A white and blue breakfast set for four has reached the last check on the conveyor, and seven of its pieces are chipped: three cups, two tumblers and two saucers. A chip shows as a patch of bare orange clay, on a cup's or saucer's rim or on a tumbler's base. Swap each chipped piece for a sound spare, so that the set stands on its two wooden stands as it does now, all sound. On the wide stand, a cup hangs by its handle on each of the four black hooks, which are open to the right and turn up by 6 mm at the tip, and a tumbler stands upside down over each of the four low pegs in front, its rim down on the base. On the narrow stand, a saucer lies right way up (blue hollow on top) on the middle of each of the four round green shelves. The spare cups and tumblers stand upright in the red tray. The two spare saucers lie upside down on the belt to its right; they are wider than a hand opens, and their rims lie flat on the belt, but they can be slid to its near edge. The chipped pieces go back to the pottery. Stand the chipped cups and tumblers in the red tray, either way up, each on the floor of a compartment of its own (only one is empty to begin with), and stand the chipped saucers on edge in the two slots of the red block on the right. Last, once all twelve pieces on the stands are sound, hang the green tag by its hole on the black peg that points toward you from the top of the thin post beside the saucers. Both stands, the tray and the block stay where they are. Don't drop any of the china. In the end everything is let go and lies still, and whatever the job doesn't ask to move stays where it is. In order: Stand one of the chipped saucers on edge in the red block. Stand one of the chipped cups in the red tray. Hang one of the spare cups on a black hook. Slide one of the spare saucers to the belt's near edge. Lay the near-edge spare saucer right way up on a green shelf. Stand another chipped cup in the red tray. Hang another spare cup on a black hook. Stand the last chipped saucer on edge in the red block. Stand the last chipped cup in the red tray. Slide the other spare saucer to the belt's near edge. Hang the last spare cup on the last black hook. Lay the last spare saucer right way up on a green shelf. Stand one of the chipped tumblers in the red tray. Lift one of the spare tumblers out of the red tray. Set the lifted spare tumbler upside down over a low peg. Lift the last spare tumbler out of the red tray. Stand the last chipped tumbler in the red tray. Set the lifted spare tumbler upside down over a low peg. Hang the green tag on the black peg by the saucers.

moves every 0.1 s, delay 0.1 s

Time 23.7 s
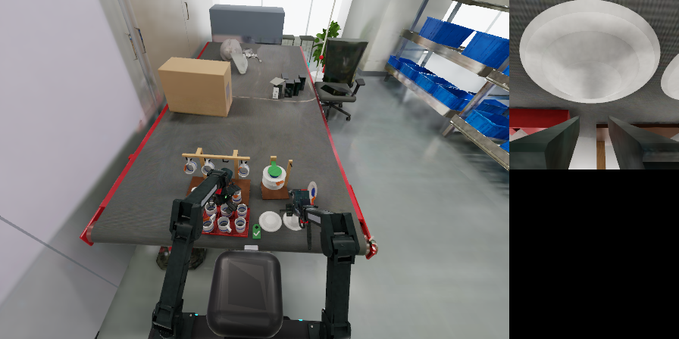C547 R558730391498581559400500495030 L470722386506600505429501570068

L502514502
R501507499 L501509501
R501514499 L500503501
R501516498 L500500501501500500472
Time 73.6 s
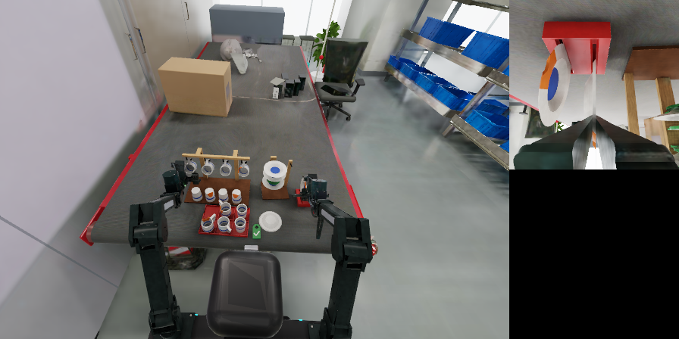C547 R572706404500562578400501500003 L426693423504532595400500505069

L528495497
L528495496
L535493495
L529493497
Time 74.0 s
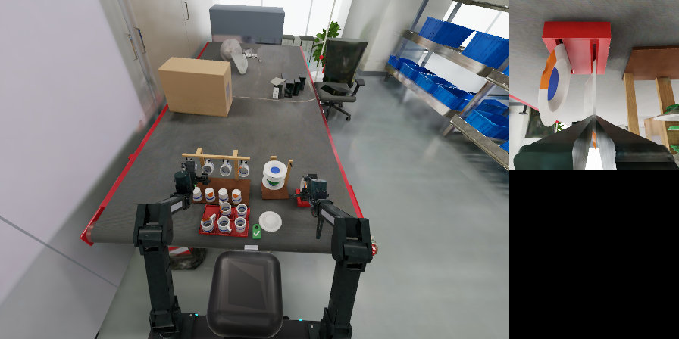C547 R572706404500562578400501500003 L436693422505532595400500505069

L525494497
L527495496
L536494495
L529495496
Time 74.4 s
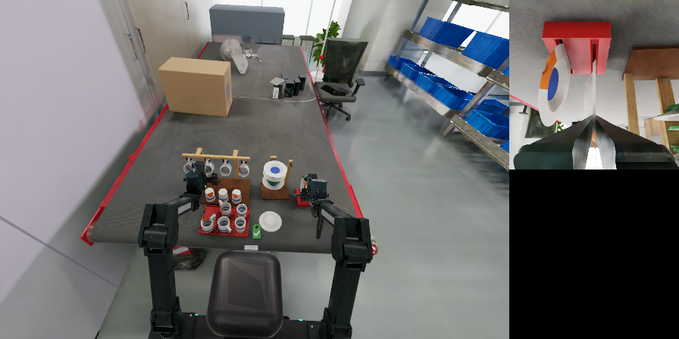C547 R572706404500562578400501500003 L450691420506532595400499506069

L524497496
L526499496
L536499495
L529499496
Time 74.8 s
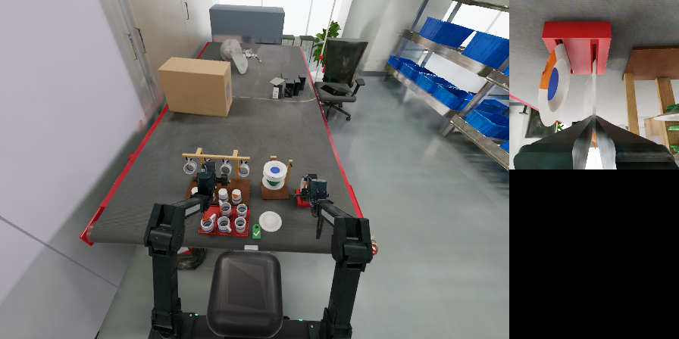C547 R572706404500562578400501500003 L462690419506531595400499506069

L525500497
L527503497
L536504496
L528505496
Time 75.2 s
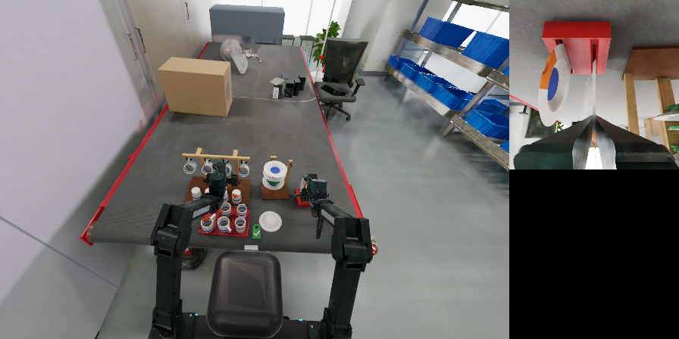C547 R572706404500562578400501500003 L474689417506530595400499506069

R500503500 L524505496
R500505500 L525506497
R500507500 L530507496
R500507500 L523506496
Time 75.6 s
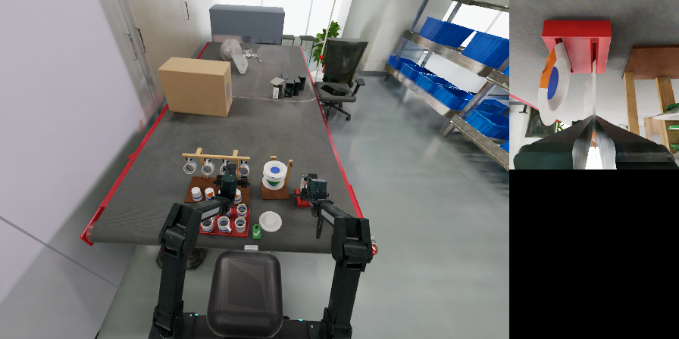C547 R572706404500561579400501500003 L484690416506531595400499506069

R500510499 L514506503
R500510499 L510507507
R501510499 L509508507
R501509499 L510508505
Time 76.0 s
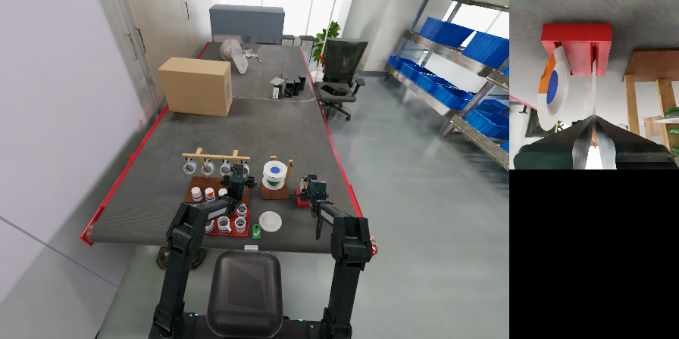C547 R572708404500562579400501500003 L489691418505530595400499506069

R500507499 L508505503
R500507499 L503506504
R500508499 L500506506
R501509499 L499506507
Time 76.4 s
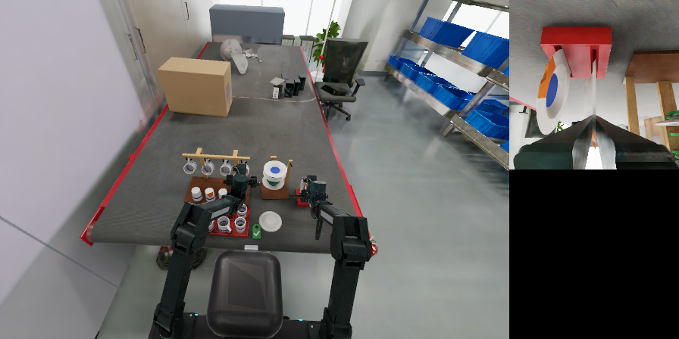C547 R572709404500561579400501500003 L491692419505530595400499506069

R500509499 L499506507
R500508499 L499506506
R500506499 L499506503
R500505499 L500505500
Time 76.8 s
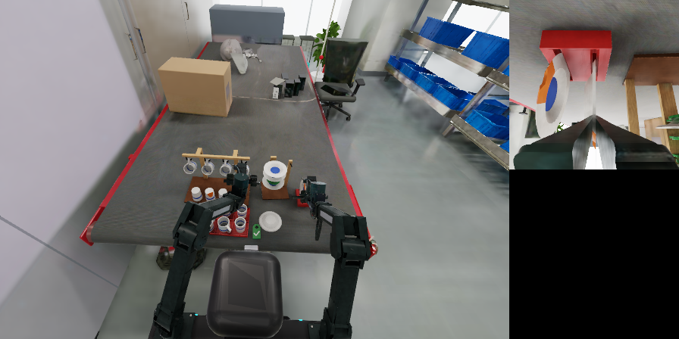C547 R572711404500561579400501500003 L491693422504530595400499505069

R500505498 L500504500
R500505498 L501504500
R500504499 L501503500
hold
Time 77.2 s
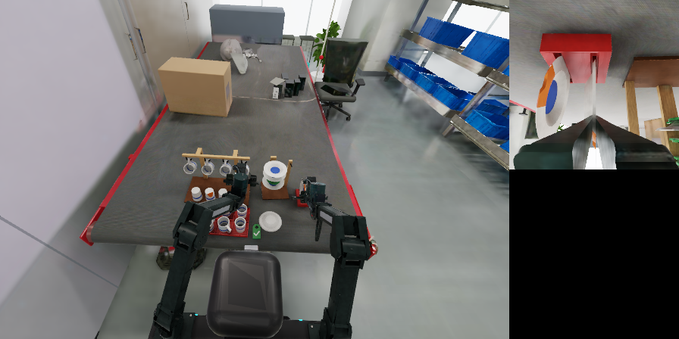C547 R572712404500562579400501500003 L491694422504531595400499505069

hold
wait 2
L501502505500500499500
L501504511
L500506515
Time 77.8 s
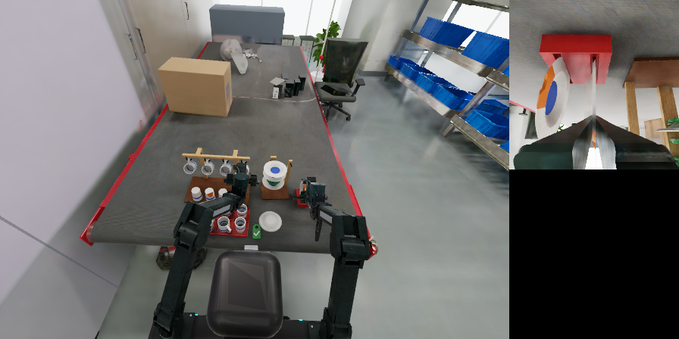C547 R572712404500562579400501500003 L492694423504531595400499505069

L499507516
L498506514499499499500
L499506513
L498504508
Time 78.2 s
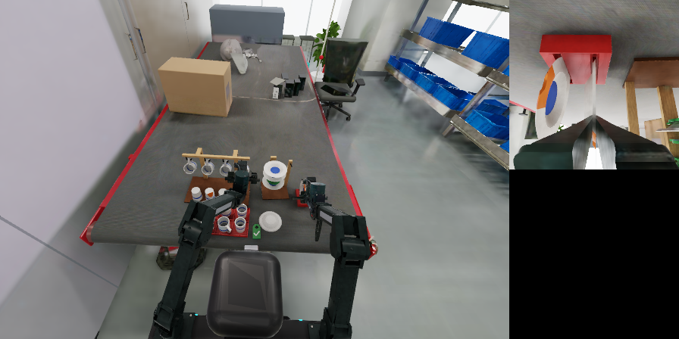C547 R572712404500562579400501500003 L492696429504531595400500504069

L499503502
hold
hold
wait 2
L499500501500500500471
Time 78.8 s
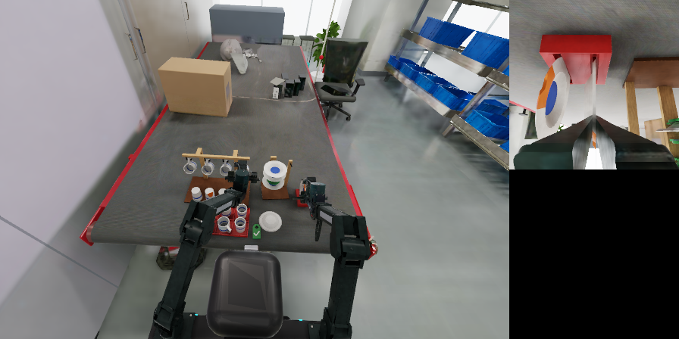C547 R572712404500562579400501500003 L492697430504532595400500504069

L499500500500500500471
L499500500500500500483
L499499500500500500485
L500499500500500500485
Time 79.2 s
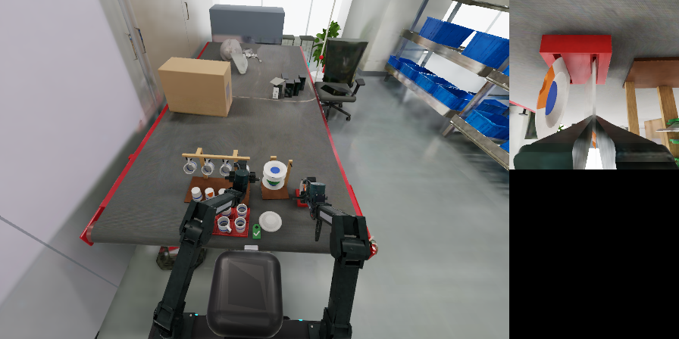C547 R572712404500562579400501500003 L492697430504532595400500504056

L500500500500500500485
L500495499
L501490497
L500487497
L501485499
L502487500
L502490500
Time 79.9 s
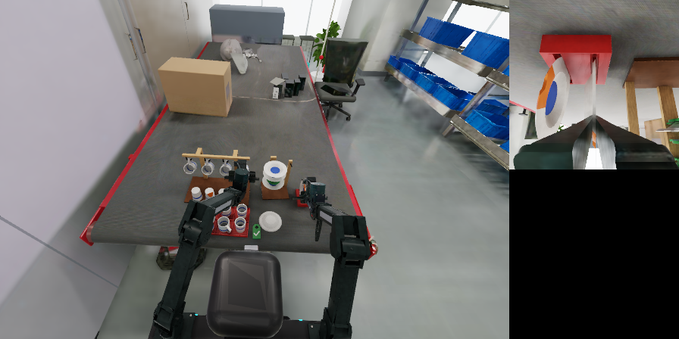C547 R572712404500562579400501500003 L491696429504534594400500504056

L502490500
L502490500
L507491500502501499490
L511492500502502499490
L510494500
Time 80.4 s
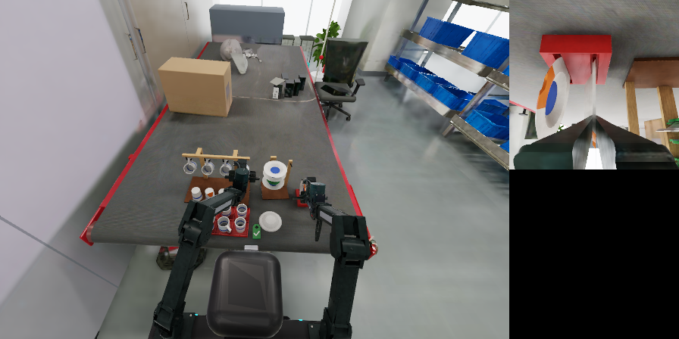C547 R572712404500562579400501500003 L493695429505533594400500505056

L509496501501502500490
L508498501
L509499501501502500490
L510499500501503500490
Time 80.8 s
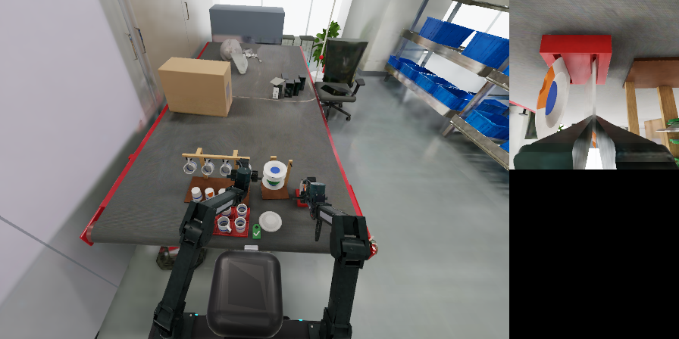C547 R572712404500562579400501500003 L495694429506533594400500507056

L511498501501503500490
L509498501
L507499501
L504499501
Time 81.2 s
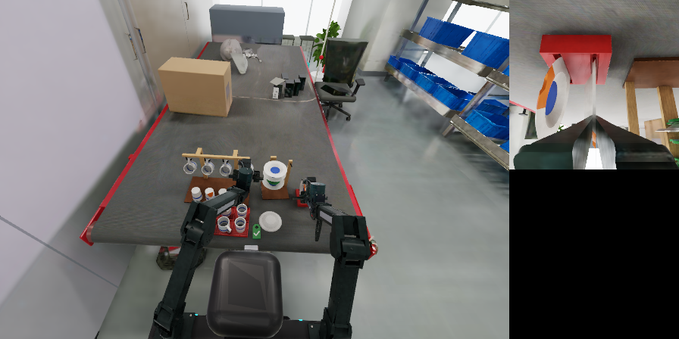C547 R572712404500562579400501500003 L498694429509533594400501509056

L502499501
L502499501
L502499501
L502499501
hold
